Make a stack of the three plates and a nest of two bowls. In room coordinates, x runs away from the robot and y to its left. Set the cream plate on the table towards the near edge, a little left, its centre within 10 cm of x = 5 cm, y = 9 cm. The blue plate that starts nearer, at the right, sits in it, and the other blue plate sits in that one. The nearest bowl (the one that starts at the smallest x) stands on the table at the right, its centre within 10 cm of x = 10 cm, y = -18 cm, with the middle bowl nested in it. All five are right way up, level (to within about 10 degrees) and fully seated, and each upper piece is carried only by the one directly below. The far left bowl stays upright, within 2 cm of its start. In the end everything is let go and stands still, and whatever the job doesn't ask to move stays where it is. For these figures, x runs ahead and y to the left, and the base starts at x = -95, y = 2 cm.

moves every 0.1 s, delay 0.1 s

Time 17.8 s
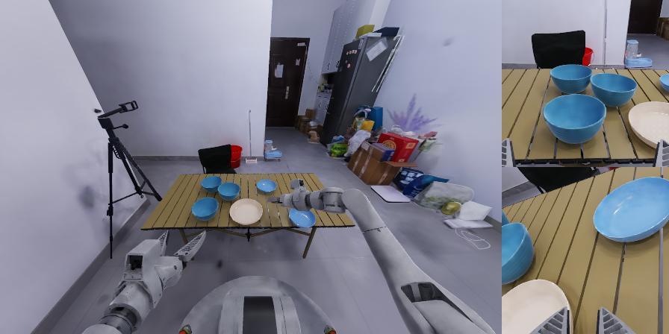C531 R531640395450560562585548523024e582605265 L443616330502535594600498499119e436562167 E500530

R558507468498507499500
R557508467498507500500e536495457
R558508467498507500505e538490455
R563510469498508499505
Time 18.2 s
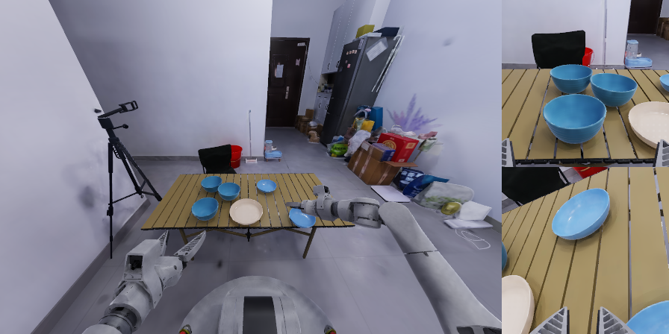C531 R556639384457560567587548513026e592604250 L443616330502535594600498499119e436562167 E500530

R558510468498507500500
R557510468498507500500
R550509471498506500500e520486464
R543509475498505500500e518485469
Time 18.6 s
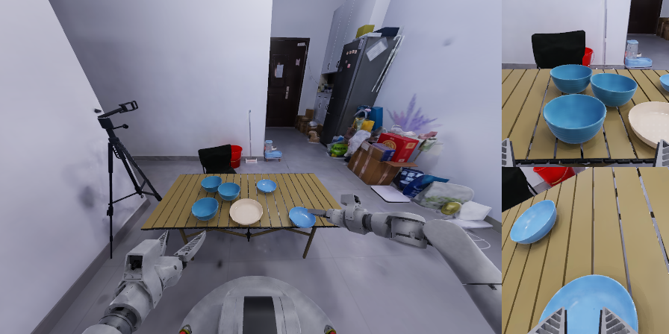C531 R579640373463560571587549504028e600601236 L443616330502535594600498499119e436562167 E500530

R529509482498503500500
R517507488
R508503495
R505503498
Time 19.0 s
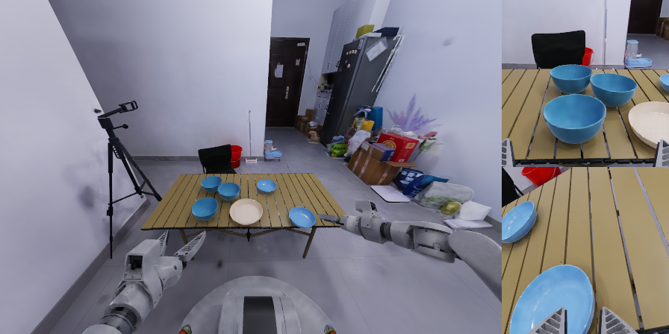C531 R586642368465561571587549501028e604597230 L443616330502535594600498499119e436562167 E500530

R503502499
R503502499
R503502500
R503502500
hold
